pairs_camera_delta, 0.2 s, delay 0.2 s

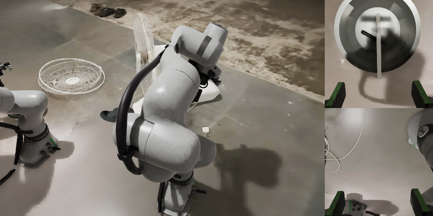R 95 -37 971, -33 76 57, 30 65 -70, 90. L -932 -102 1264, 7 69 72, 61 54 -58, 90. Camera 1008, 0 -73 -68

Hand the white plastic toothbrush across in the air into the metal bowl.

done
